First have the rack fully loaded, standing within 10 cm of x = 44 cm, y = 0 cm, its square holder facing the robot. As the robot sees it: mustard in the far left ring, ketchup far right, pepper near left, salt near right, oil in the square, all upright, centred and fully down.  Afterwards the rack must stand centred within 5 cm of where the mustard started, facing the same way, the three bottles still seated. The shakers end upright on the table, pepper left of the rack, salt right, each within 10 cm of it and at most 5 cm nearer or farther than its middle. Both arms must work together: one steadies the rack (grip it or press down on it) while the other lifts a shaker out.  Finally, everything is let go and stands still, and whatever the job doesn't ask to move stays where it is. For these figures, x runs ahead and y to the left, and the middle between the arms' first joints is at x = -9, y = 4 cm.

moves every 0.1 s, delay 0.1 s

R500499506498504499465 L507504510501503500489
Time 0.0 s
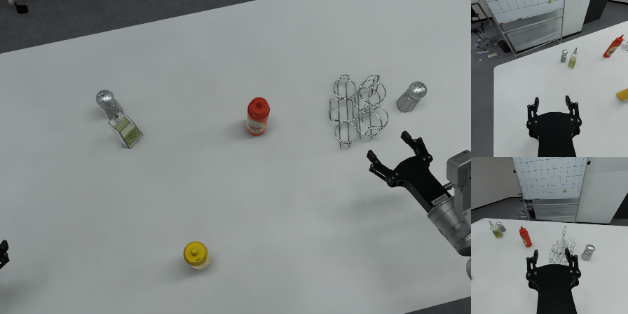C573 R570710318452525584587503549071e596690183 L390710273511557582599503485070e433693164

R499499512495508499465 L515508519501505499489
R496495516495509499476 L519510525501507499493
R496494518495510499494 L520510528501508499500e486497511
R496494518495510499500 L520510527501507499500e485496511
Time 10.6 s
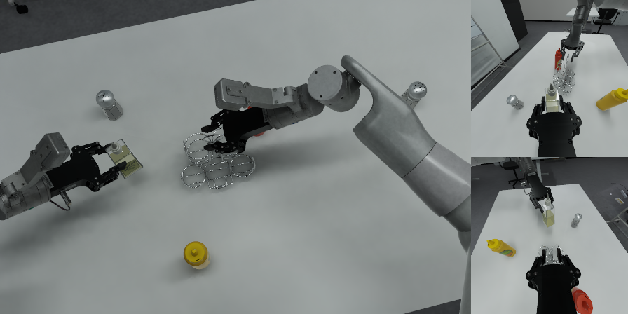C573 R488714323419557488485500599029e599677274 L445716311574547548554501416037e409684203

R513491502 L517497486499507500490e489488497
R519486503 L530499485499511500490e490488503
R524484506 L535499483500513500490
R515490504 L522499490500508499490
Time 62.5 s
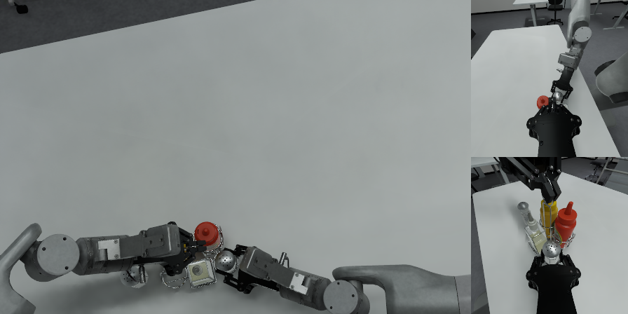C573 R494745267419552529534500594037e622678248 L486716272581557514517500401003e393657198

R500475501
R500473501
R506472503e511487496
R512472506e515481494
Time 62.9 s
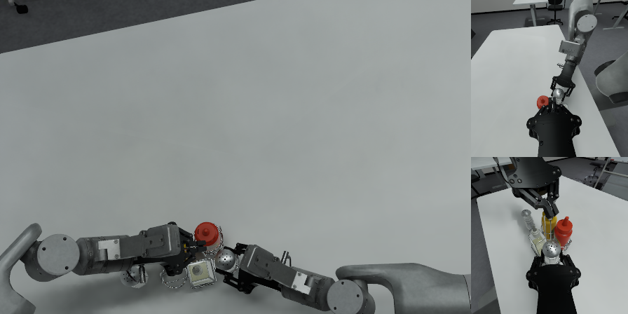C573 R495733268419551529534499594037e626673247 L486716272581557514517500401003e393657198

R524485508
R532496511
R528501510
R527505510
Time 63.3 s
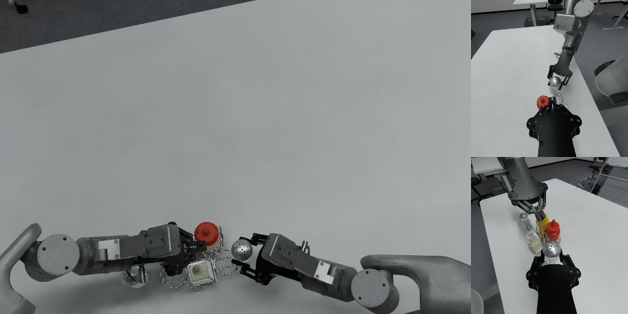C573 R505730272419551529534499594037e632665246 L486716272581557514517500401003e393657198

R530509510
R522509508
R510518503
R503526500
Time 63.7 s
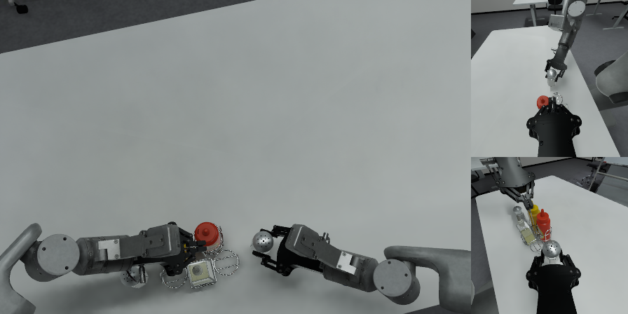C573 R513736276419551530534499594037e634661245 L486716272581557514517500401003e393657198

R502530498 L500501500500500500528
R499526497 L500501500500500500528
R498518497 L501499501501500500521
R499512497 L501498501501500499505
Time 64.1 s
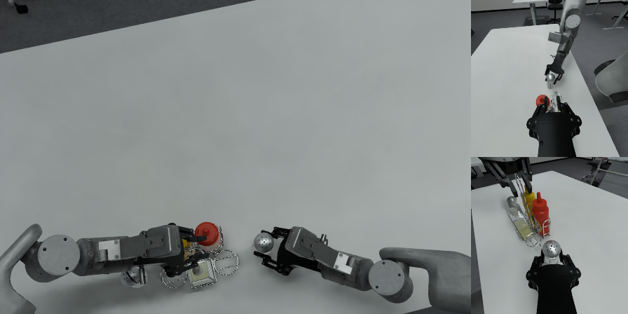C573 R513745276419551530534499594037e632665245 L486717272580558513517499401028e393656198

R499505498499499500520e499505495 L493492500
R499502498499499500520e500503495 L484488499
R500501498499500500515 L475483499
R500501497 L472480498
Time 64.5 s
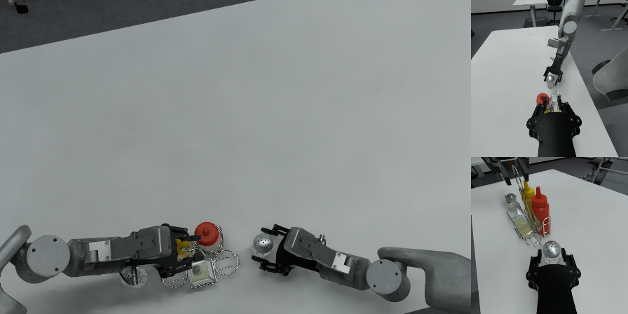C573 R513746275419551529533500594055e632666244 L481713271581557513516499401029e392653195

R506496496 L472476498501499501540
R512492494 L474473498501499501540
R513493495 L480476499501500501529
R519489493 L485480500501500501511
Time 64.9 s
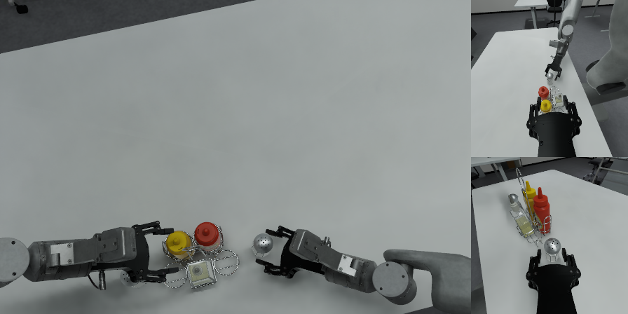C573 R517743274419551529533500594055e635660243 L471703269581557513517499401068e391645189

R526483490 L487481500
R526482490500500499514 L492488501
R520484491500500499514 L497496501
R515486493499500500509
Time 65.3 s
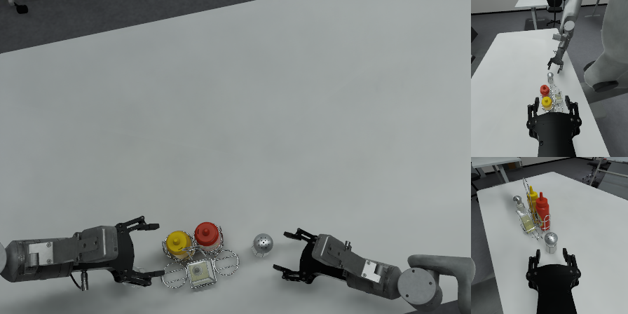C573 R525737271419551529533499594067e638650242 L468699269581558513517499401069e391643187

R512489494
R509492495
R505495497
R504496497
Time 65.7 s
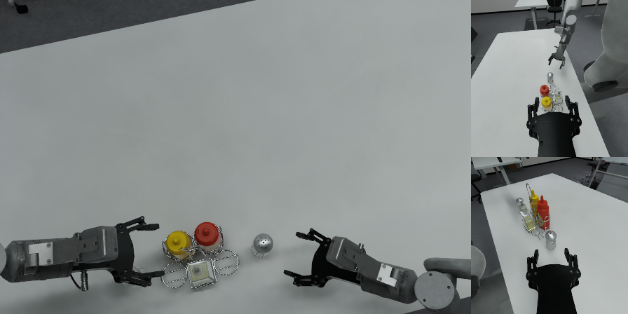C573 R528733270419551529533500594069e639643241 L468699269581558513517499401069e391643187

R503494497
R504495497
R504495497
R503495497
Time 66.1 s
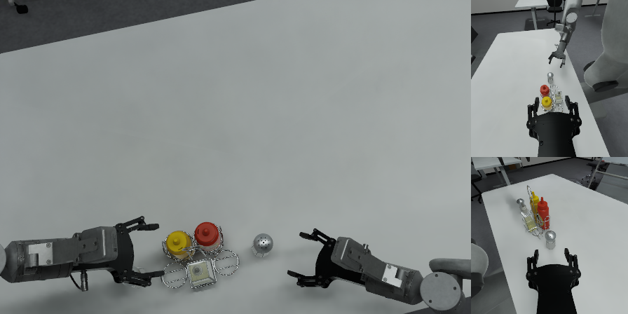C573 R530731269419551529533500594069e640640241 L468699269581558514517500401069e391643187

R503495497
R503496497
R502498497
R500499498
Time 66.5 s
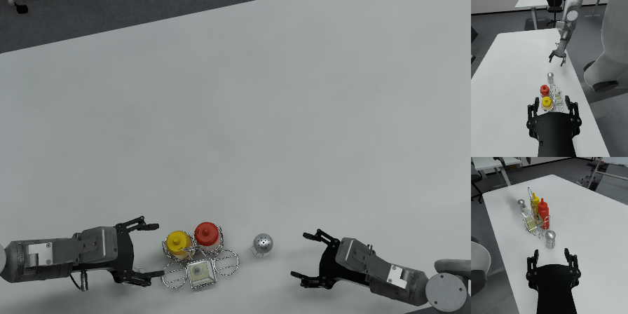C573 R531730269419551529533500594069e640638241 L468699269581558514517500401069e391643187

R499499498
hold
hold
hold
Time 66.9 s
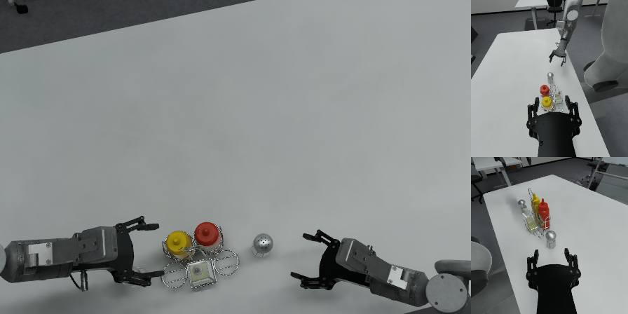C573 R531730269419551528533500594069e640638241 L468699269581558514517500401069e391643187

hold
hold
hold
hold
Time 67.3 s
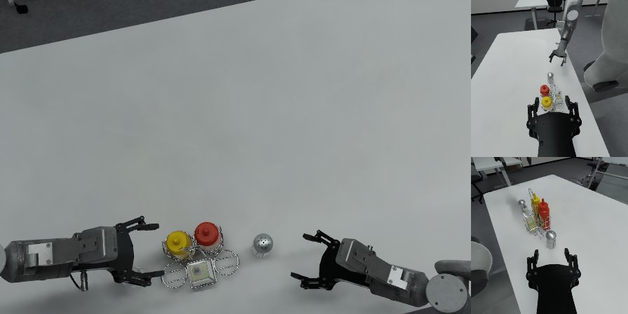C573 R531730269419551528533500594069e640638240 L468699269581558514517500401069e391643187

hold
hold
hold
hold
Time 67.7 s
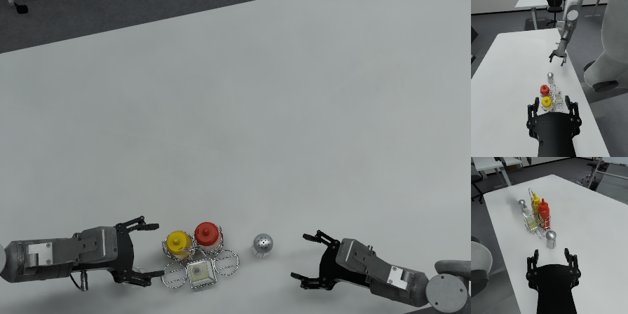C573 R531730269419551528533500594069e640638240 L468699269581558514517500401069e391643187

hold
hold
hold
hold
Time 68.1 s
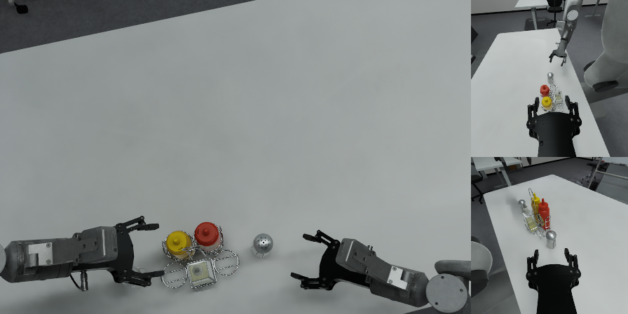C573 R531730269419551528533500594069e640638240 L468699269581558514517500401069e391643187

done
